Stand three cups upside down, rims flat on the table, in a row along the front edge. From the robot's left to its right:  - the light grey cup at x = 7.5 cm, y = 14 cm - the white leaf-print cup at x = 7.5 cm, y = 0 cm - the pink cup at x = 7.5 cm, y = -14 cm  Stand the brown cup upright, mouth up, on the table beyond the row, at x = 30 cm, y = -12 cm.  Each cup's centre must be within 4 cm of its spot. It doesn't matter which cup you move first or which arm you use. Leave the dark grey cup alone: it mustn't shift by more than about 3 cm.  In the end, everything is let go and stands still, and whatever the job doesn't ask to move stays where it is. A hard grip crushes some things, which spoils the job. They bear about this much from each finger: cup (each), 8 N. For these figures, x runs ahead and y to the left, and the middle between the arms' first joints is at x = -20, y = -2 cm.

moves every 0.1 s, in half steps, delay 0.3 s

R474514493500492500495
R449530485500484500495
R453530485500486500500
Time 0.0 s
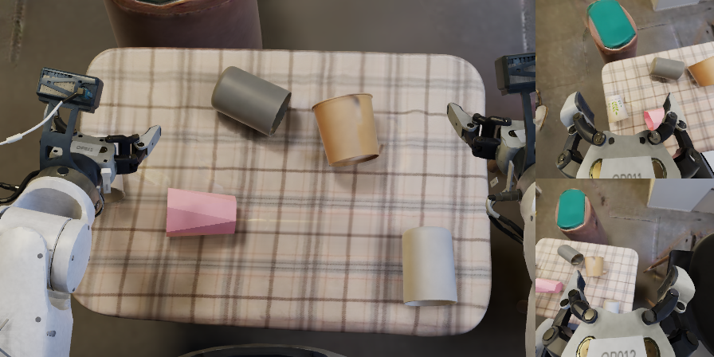C575 R567721334490557581599501512127e573718211 L449745337516559579598498481126e432708208

R453530485500486502500
R445532483500482502500
R435542478498480500500
R459528486498488500500
R457528486498488500500
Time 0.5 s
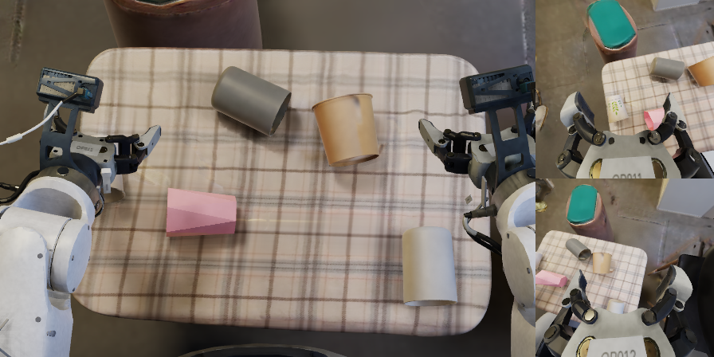C575 R557726331481556581597501523122e573717207 L449745337516559579598498481126e432708208

R447530485500484500500
R435540478500480500500
R461526486500488500500
R459528486500486500492
R447530485500482500492
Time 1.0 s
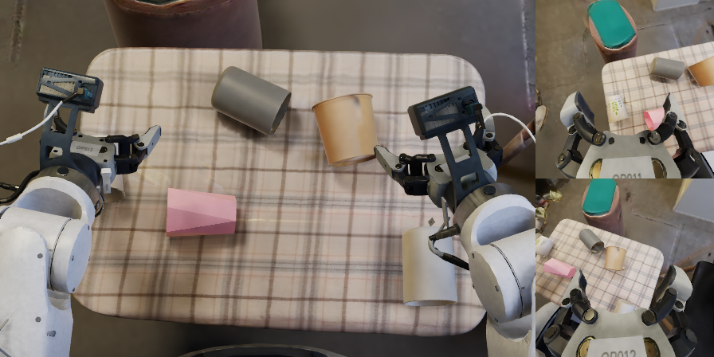C575 R544733328470556577593501536122e573717204 L449745337516559579598498481126e432708208

R441538479498480500495
R441536479500478502489
R439538479500476500490
R451532483500482500493
R451530485500480500489
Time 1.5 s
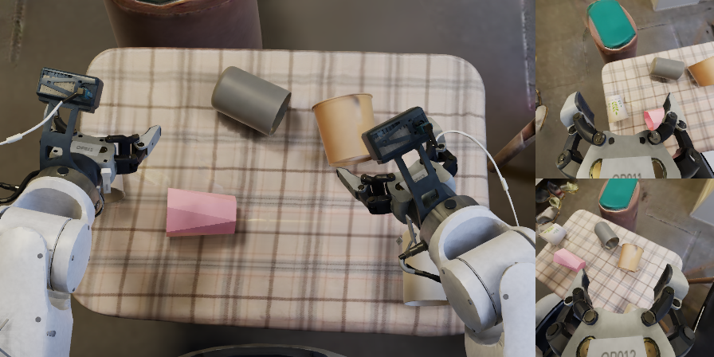C575 R531740324458555572587502549113e574716202 L449745337516559579598498481126e432708208

R443534483500474500490
R461524488500482500494
R463522488500482502490
R453526485502474502491
R447532483500470500489
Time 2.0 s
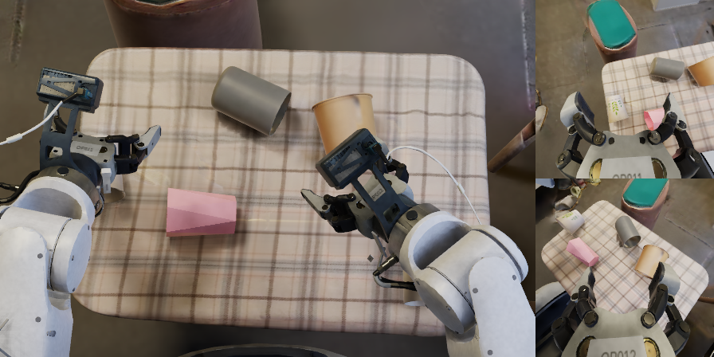C575 R518748320445555563576502565096e575717205 L449745337516559579598498481126e432708208

R451530485500470500493
R455526488502470502500
R457526488502472500500
R461524488500472500500
R463522488500470500500
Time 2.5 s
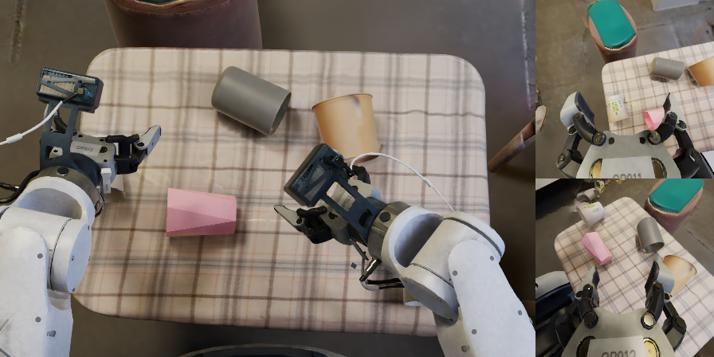C575 R506755316431553549559502581082e577717211 L449745337516559579598498481126e432708208

R469522492502470500500
R470520494502472502500e525490561
R476520493500472500500e532484568
R482522495502472498500
R488514499502482500500
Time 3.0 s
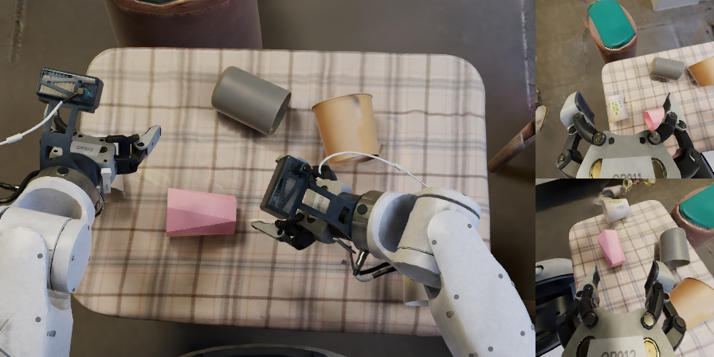C575 R496760313420551530536502593082e578717222 L449745337516559579598498481126e432708208

R492514500500484500500
R488514497500482500500e521480555
R490512501502482500500e525476559
R500514500502488496500
R496512500500488498500
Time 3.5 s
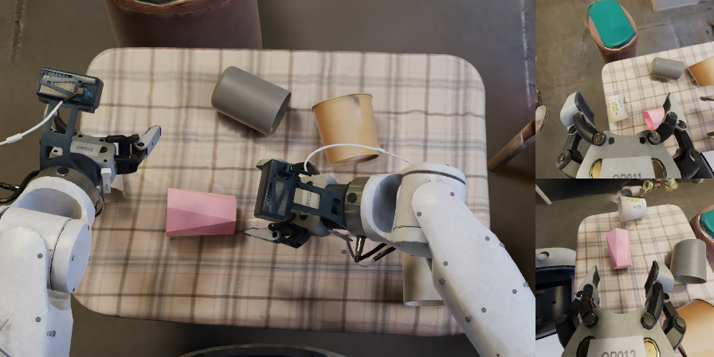C575 R492764312415550514517502598082e582714234 L449745337516559579598498481126e432708208

R494512498500484500500e507480546
R492512500500482500500e507474556
R500514502502486498500
R500508500502494498500
hold
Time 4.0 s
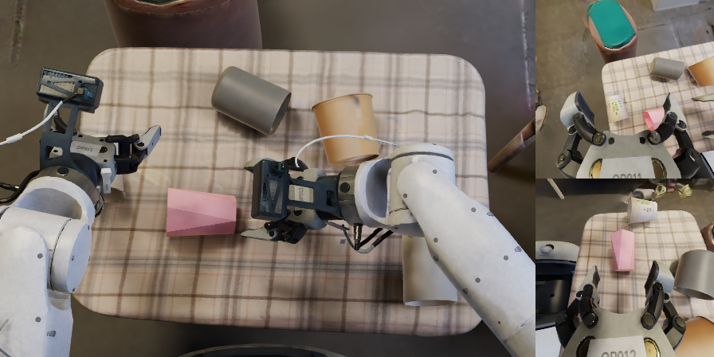C575 R490766311413550503504501600082e585710244 L449745337516559579598498481126e432708208

hold
hold
hold
R488520499
R476538497
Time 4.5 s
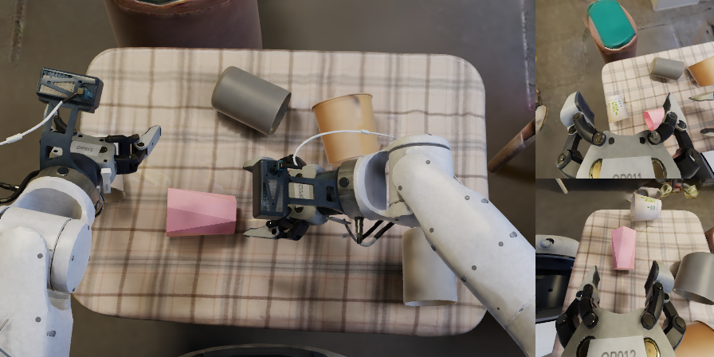C575 R490767312414550500500500600082e585708249 L449745337516559579598498481126e432708208

R468552496
R464558498e460492534
R468554500e460488538
R476550499
R482536501
R484526501
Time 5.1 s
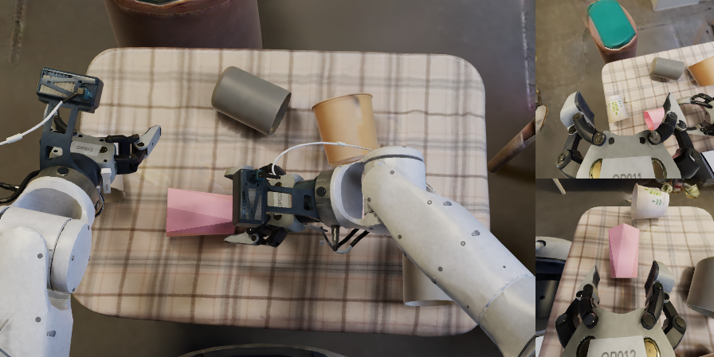C575 R483777311413549501501500600082e577708252 L449745337516559579598498481126e432708208

R494512502498500498478
R498504502498500500478
R502500502500500500486
hold
hold
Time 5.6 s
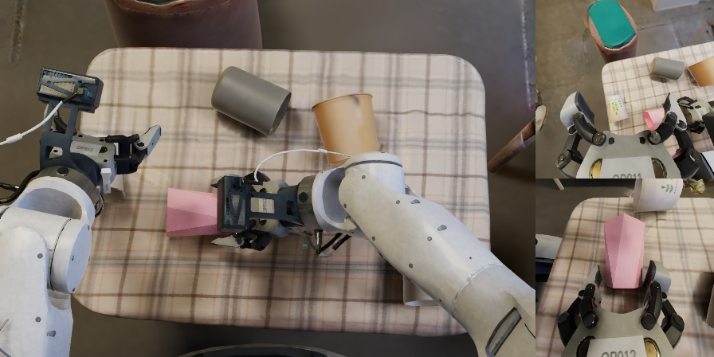C575 R479784311414550500500501600068e570707256 L449745337516559579598498481126e432708208

hold
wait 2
R502482500498500496500
R500462500498502494500
R498436502497504490500
R496426500495504486500e544492498
